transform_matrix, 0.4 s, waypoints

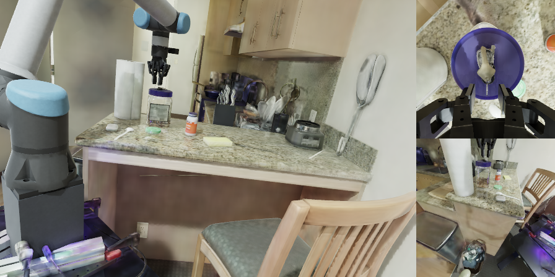R 582 312 218, 1 0 -100, 5 -100 0, 31. Camera -202 -661 346, 75 59 -29, 65 -75 15
matrix: 0.999 0.051 0.011 0.582 0.051 -0.999 0.000 0.312 0.011 0.001 -1.000 0.218; gripper: 0.031

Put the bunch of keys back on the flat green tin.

matrix: 0.999 0.050 -0.004 0.582 0.050 -0.999 -0.005 0.312 -0.005 0.004 -1.000 0.208; gripper: 0.000
